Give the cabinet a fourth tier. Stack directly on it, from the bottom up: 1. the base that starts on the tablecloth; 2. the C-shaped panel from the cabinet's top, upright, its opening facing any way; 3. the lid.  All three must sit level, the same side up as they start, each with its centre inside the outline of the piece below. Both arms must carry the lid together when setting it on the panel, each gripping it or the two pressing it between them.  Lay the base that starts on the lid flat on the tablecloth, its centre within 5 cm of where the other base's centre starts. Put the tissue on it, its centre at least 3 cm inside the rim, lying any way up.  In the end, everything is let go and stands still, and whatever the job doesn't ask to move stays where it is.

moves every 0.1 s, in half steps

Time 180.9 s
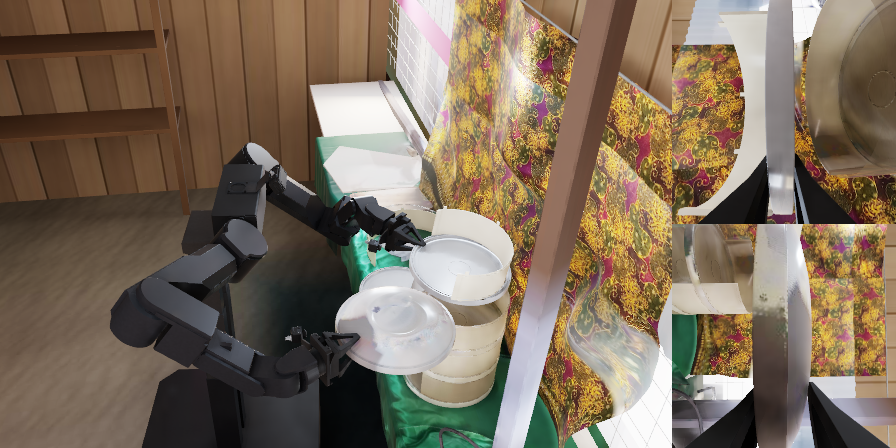C535 R511751502584498555500400498034e413705483 L558759595575510435492600506016e505794688

R496484486498504496490 L503498454500508500490
R498488488 L498492472500506498490
R500494494 L496492482
R500496498 L496490488
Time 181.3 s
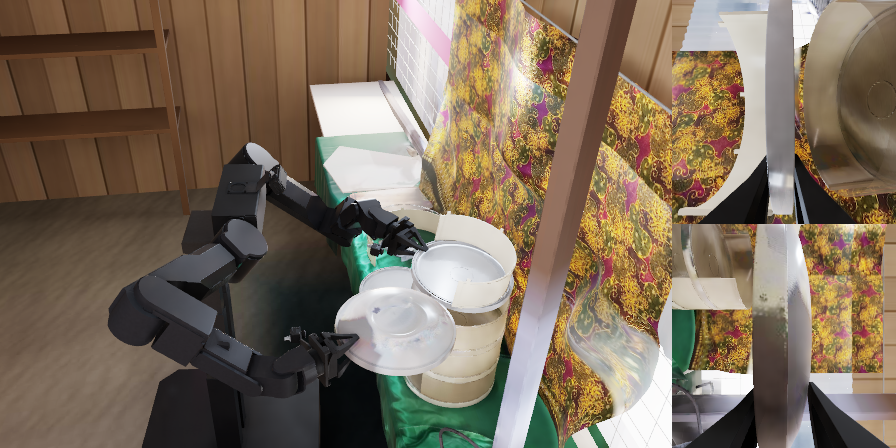C535 R511750500584498553499400498034e412705484 L559759591574511433492599507016e506793685

R500496498 L494490488
L494490488
L494492490
L496496494
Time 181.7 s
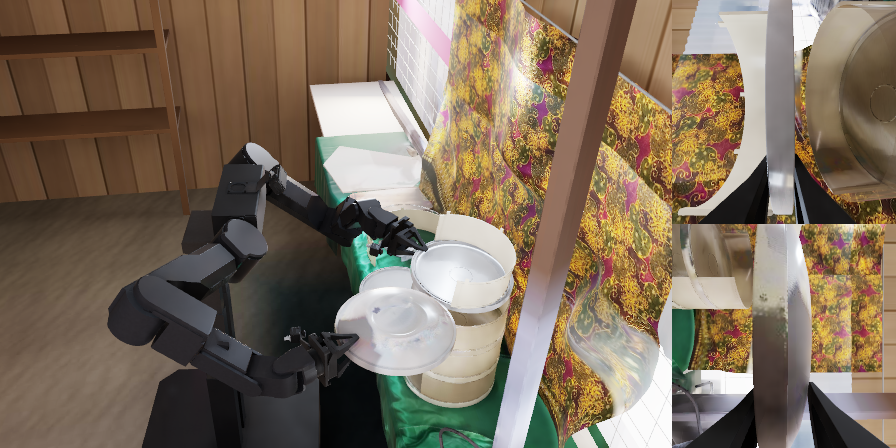C535 R511750500585498553499400498034e412705484 L558758590573510433493599507016e507793685

hold
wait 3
L500516500
L500534500
L500558502
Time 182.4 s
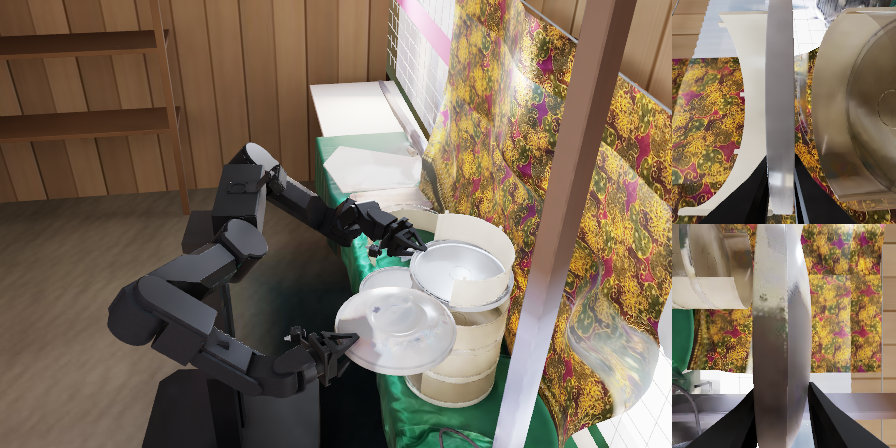C535 R511750500585498553498400498034e412705484 L557758588573506431496600505016e507793685

L502576506502498506490
L506564510504498506490
L506548510504498506490
L506532510
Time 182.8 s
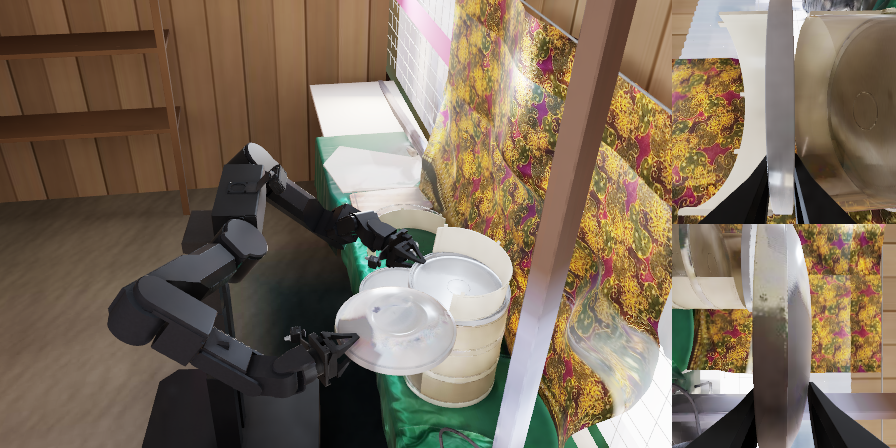C535 R511750500585498553498400498034e412705484 L558767588572508431494600506016e503797687

L504526508
L506524508508498510540
L508522506514498516540
L510506502516498518538
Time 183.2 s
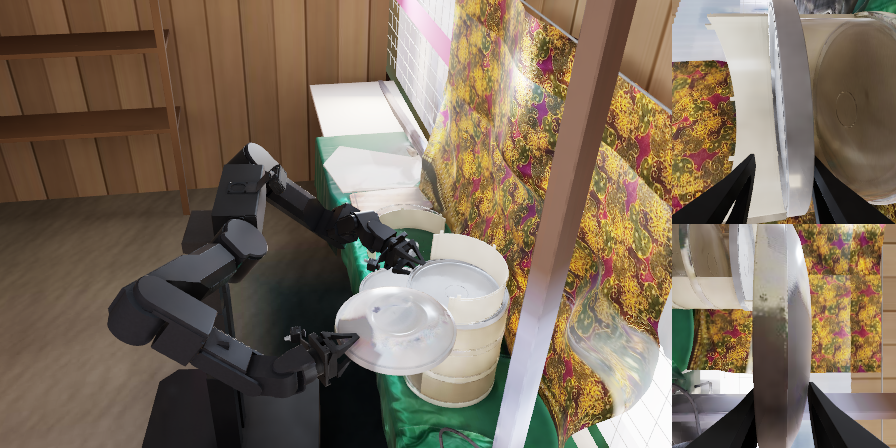C535 R511750500585498553498400498034e412705484 L557771588571518432488598513048e504796686

L514488502516496518517
L516492500516498520500
L516498502516498522500
L520498504516496522500
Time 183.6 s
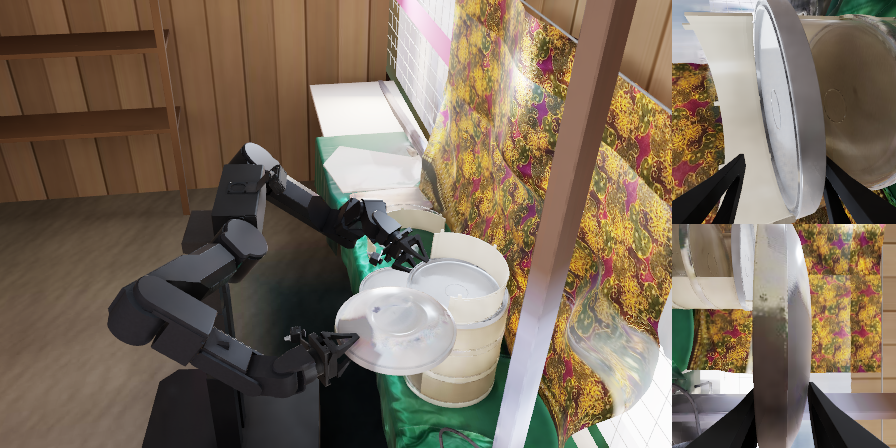C535 R511750500585498553498400498034e412705484 L557769588568533435477594524058e509791680

L518496502516496520500
L516498502512496516500
L514502502508498514500e518472498
L498508518504498510500e508482528
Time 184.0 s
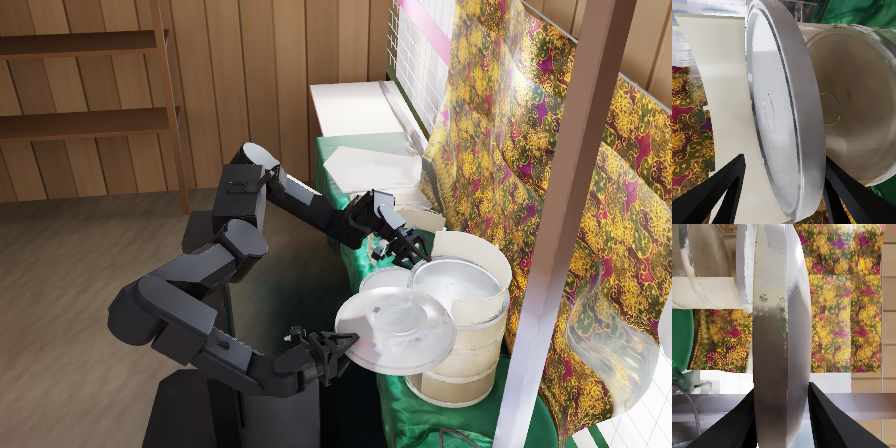C535 R511750500585498553498400498034e412705484 L558766586564545438467589531058e513787674

L489512538506496502500
L475520546
L463514537e485512546
L467508540e489502552
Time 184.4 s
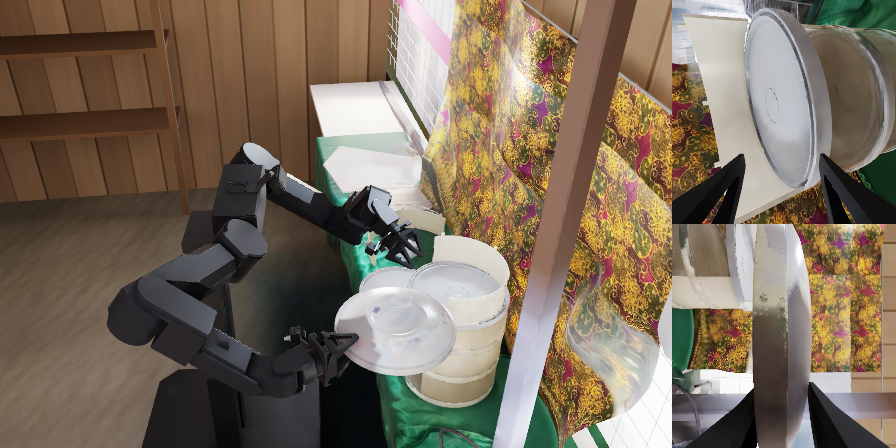C535 R511750500585498553498400498034e412705484 L553766592564546439466589531058e513786679

L475516548
L482514524
L490512510
L498516508
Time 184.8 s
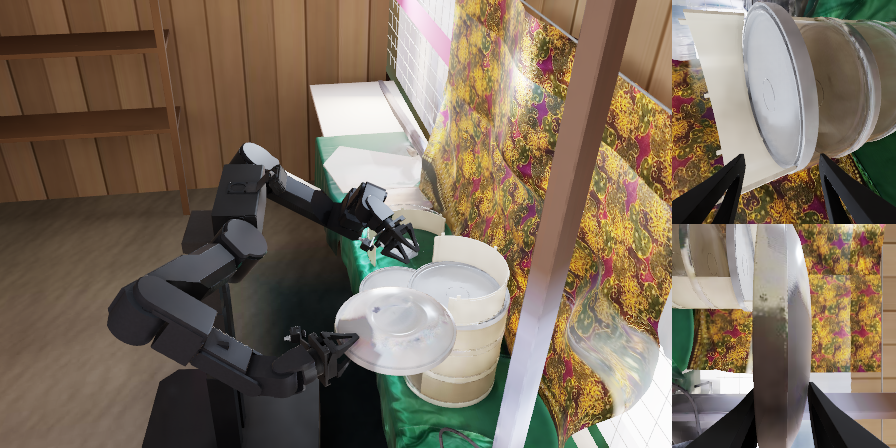C535 R511750500585498553498400498034e412705484 L551766595565546440467589531058e512786684

L498516508
L498516508
L498516508
L500514508
L500510506
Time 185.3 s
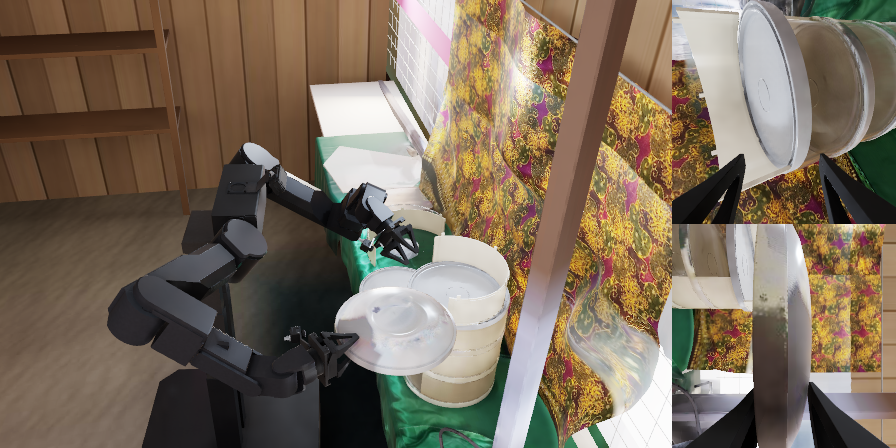C535 R511750500585498553498400498034e412705484 L551767596565547440466588532058e512786684

L500504502
hold
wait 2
R510482506 L494490506
R520462514 L488476512
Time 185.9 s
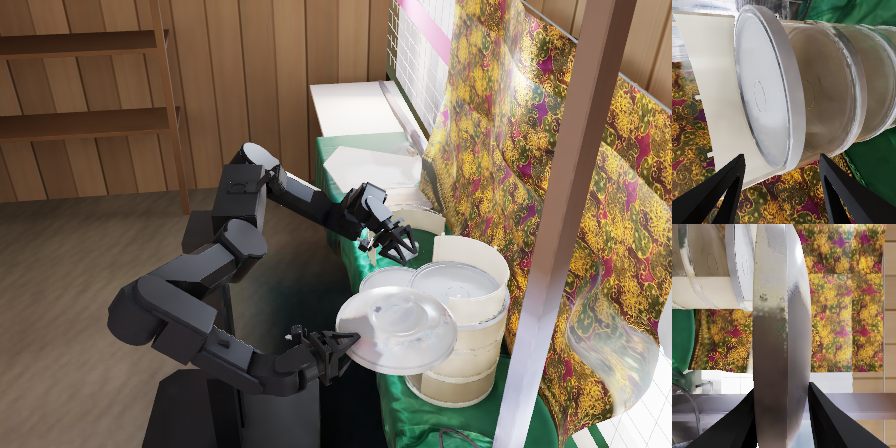C535 R512748500585498553499400498034e411704484 L549768596563549440464587533058e512786685

R530438526 L486452512496498494500
R533432537 L486434510494498490500e522454522
R543438553500494498490 L488426490488500484500e520462504
R553452561500492500490 L492434478488500476500
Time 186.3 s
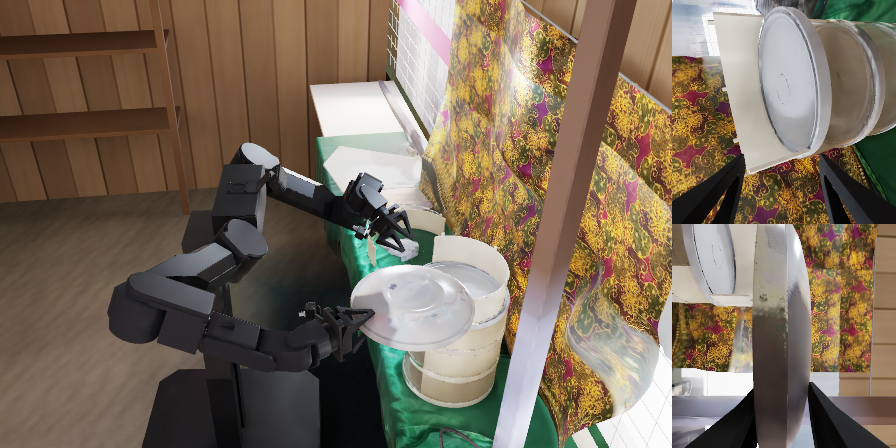C535 R520733503586497550497400500034e410704485 L547757598568541439470591528058e514781686

R567478571502486502490 L487444458482502480500
R579496583504480500490 L481442450478504480500
R581508581504480500490 L483442454478502482500
R581510571502484500490 L485444458480502482500
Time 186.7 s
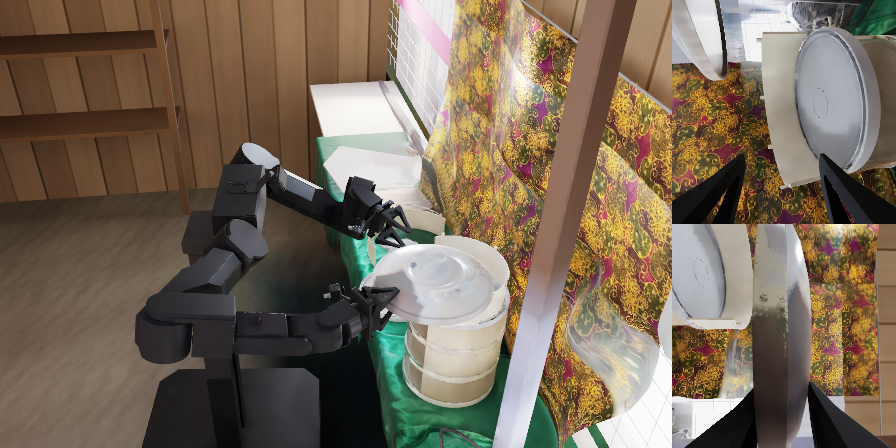C535 R534730516581497558498400499034e421712479 L546747590572523435483597516058e515782679

R583506563502486500490 L485442456480502480500
R583508563502486498490 L483446456482502482500
R577506559502488498490 L481452456484504482500e512482476
R571504553504490498490 L481456458486504484500e514478482
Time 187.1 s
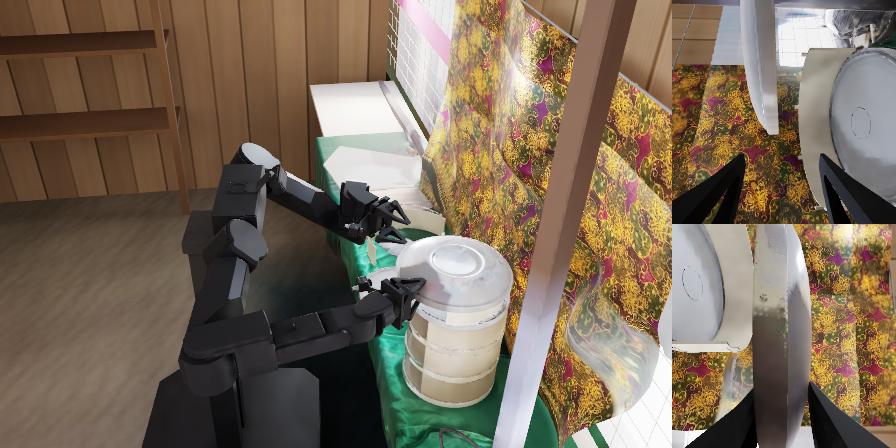C535 R549733528577499564500400499034e437728474 L544737583574506433494600503058e516782673

R551492539502492496490 L486470474494502486500
R538490529504494496490 L490478482496502490500
R520498514 L492486486498502494500
R510502510 L492488488
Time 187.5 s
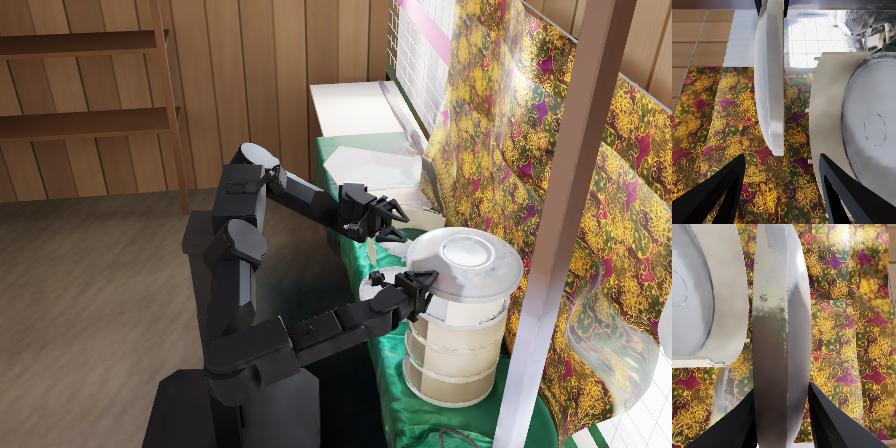C535 R555732532575497566499400497034e446735474 L544735581574502433498600501058e517780673

R504504508 L492490490
R504504506 L494490490
R504504506 L494490492
R504504506 L494490492
R504502508 L496494494
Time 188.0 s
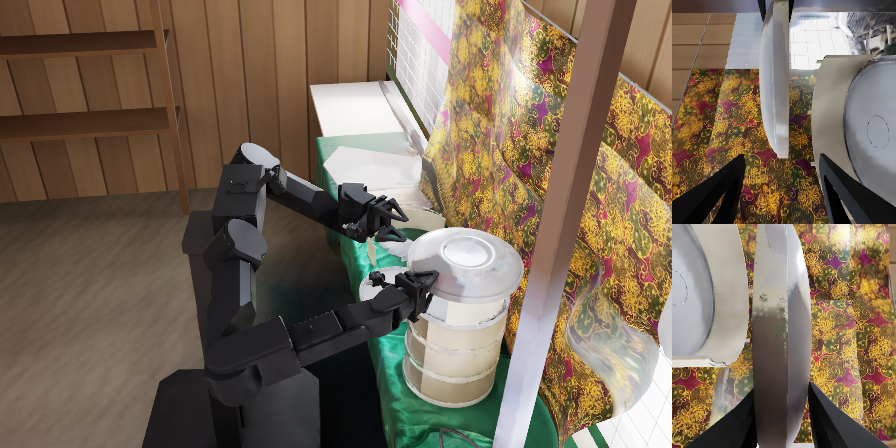C535 R555732532575497566499400497034e446736474 L543734581574501432499600500058e517780672

R502502506 L498498496
hold
hold
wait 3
L512498484500500500496
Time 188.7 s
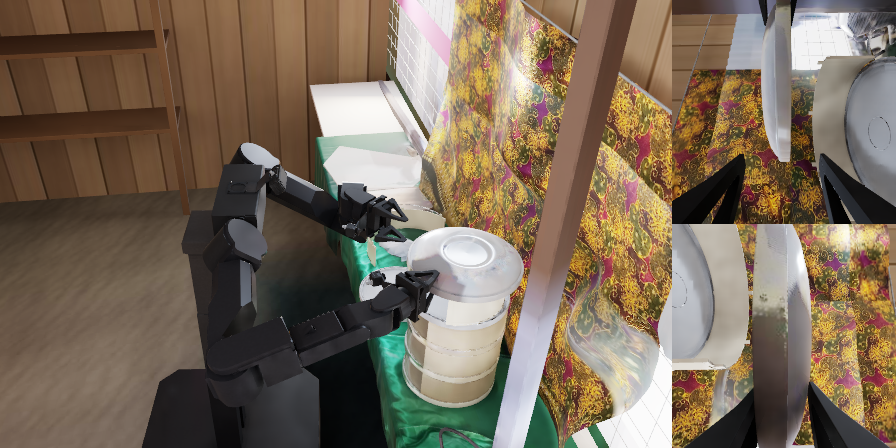C535 R556732532574497567498400497034e447736474 L543733580573500432500600500058e518779671

L525494466498500498500
L537496457
L543506457
L545508467e514468494
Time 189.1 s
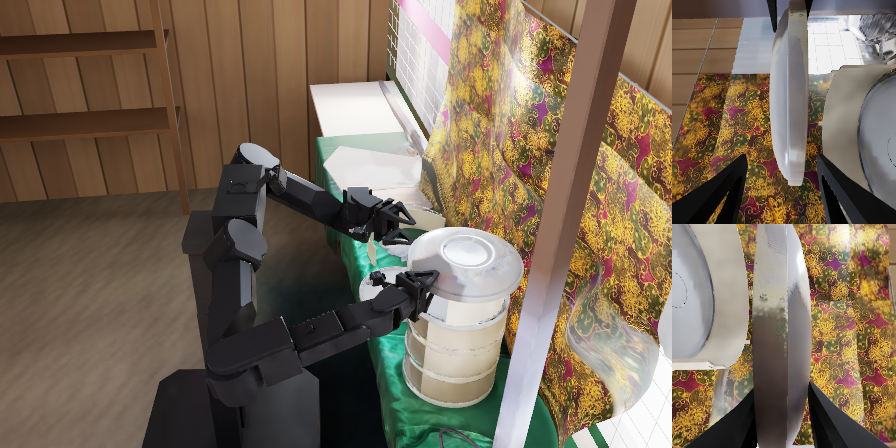C535 R556732532574497567498400497034e447736474 L548731572573497432502600498055e520776667

L540510471e514468500
L540512475
L542514479
L536512483
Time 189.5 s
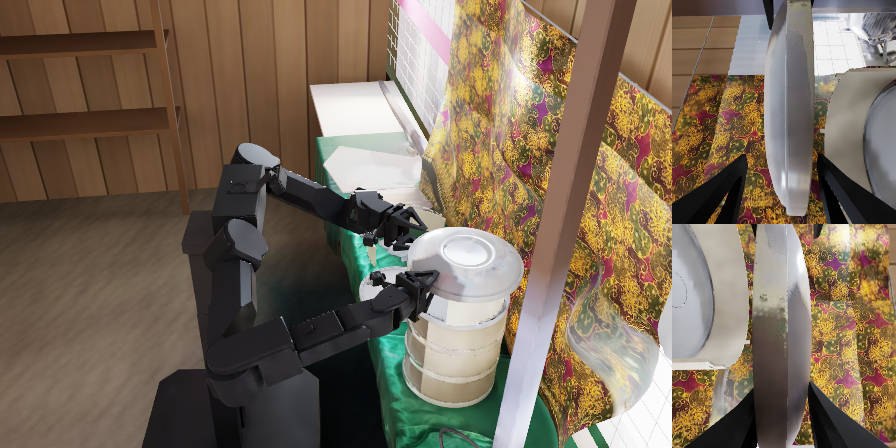C535 R556732532574497567498400497034e447736474 L553731567573498432502600499055e521771666

L522508486
L514506494e506484508
L510506500e506486510
L508508502
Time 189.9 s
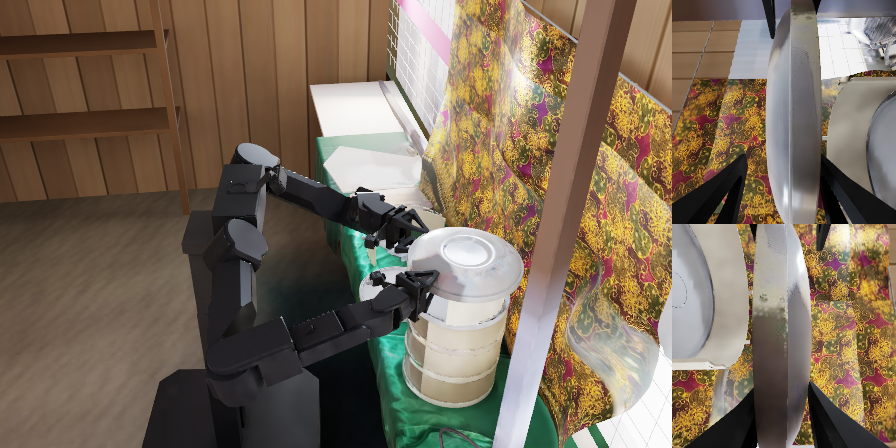C535 R556732532574497567498400497034e447736474 L554730564572497431502600498055e522768665

L514510510
L514512508500498502460
L512508508500498502460
L506506504500498502460
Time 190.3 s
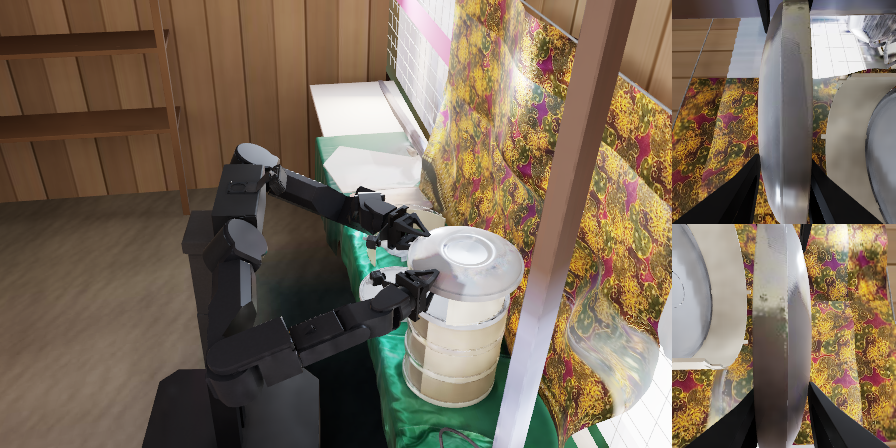C535 R556732532574496567498400497034e447736474 L555731565572498431502600499034e523768666

R500506502 L506502504500498500466
R500504502 L504502504500498500466
R500504502 L504502504500498500466
L504502504
L504502502
L504502502
L504502502
L504502502
L504502502
L502502502
L502502502
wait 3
R504506520 L508506520
R509510538 L513510540
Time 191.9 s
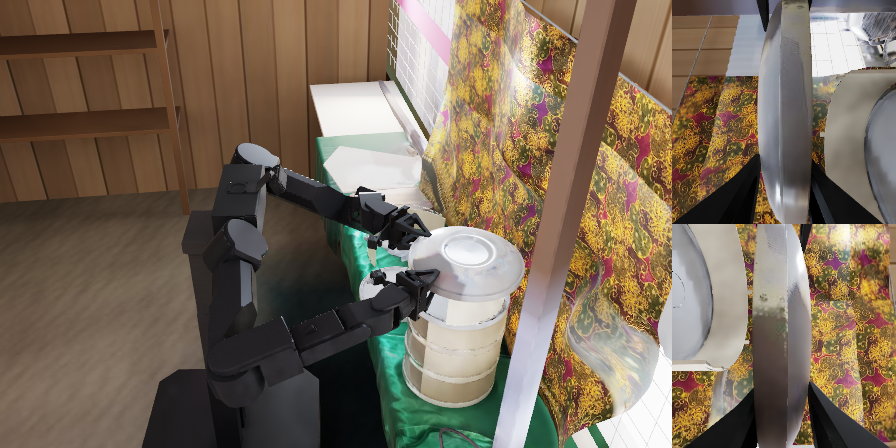C535 R556733534575497566498400497034e448737474 L556732566573498431502600499034e522768668

R513512556 L513514556
R511510560 L511510562
R511508562 L509506564
R511508562 L509506562
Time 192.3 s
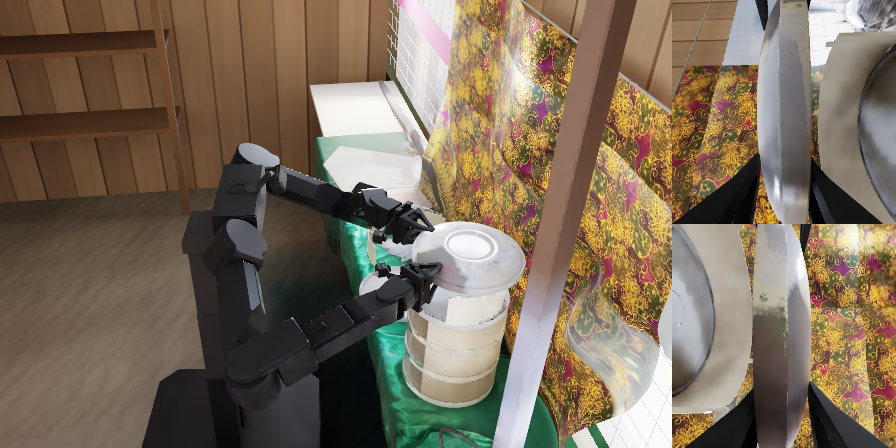C535 R560736545575497566499400497034e456743475 L560736577573498432502600500034e520771679

R511512558 L509510558
R509514552 L507512554
R505522538 L503518540
R502526526 L500522526
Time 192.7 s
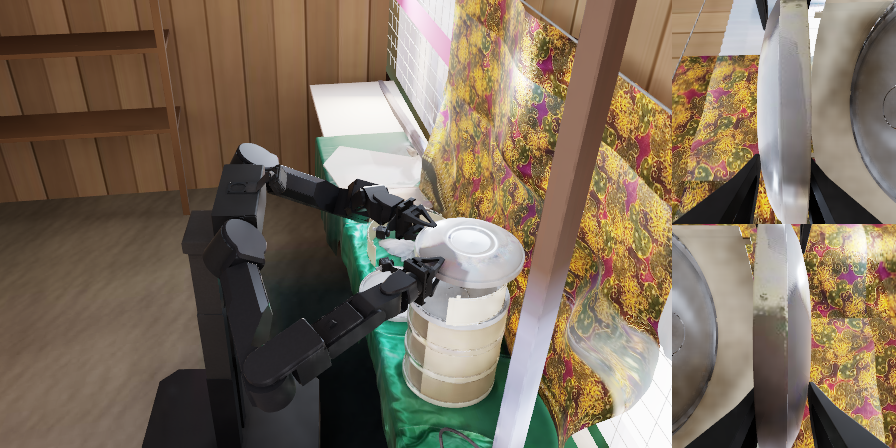C535 R562740554575497567499400497034e463747477 L562739587573498432502600499034e517773688

R500526514 L498520514
R498524510e504522504 L498524510
R500514504e500518502 L498516506
R498504500 L496506502
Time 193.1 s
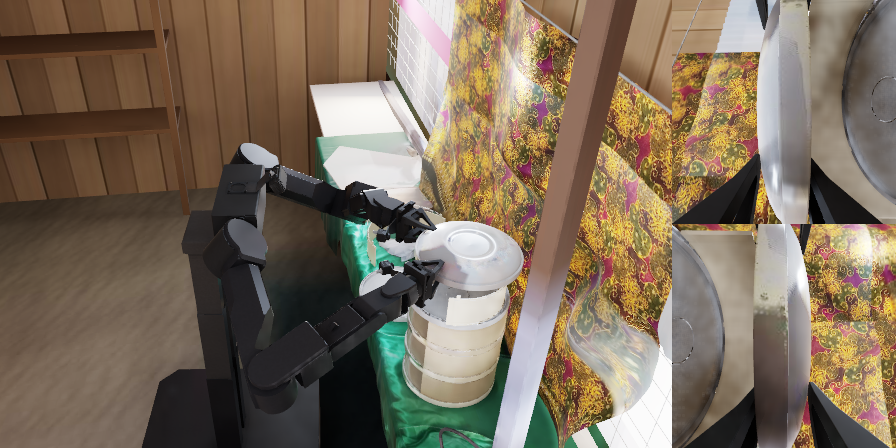C535 R563744557574497567499400497034e465750478 L563743589573498432501600499034e515776690

R496500498 L494496498
R496498498 L494494498
L494494498
R496498498 L494494498
R498496500 L494494498
R498494500 L494494498
R498496500 L496496498
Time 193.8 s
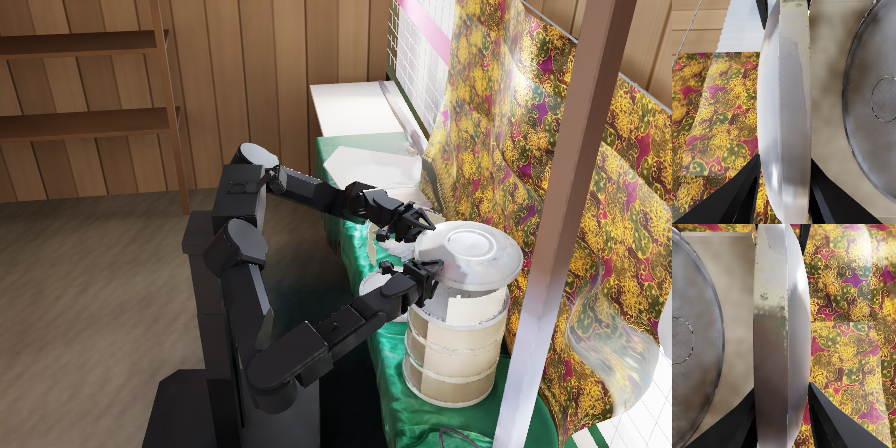C535 R562744557574497567498400497034e465750478 L562743589573498432502600499034e515776691

L496498498
L498498498
L498498498
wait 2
R496506494 L494504492
R494510488 L492510486
R494514484 L490514484
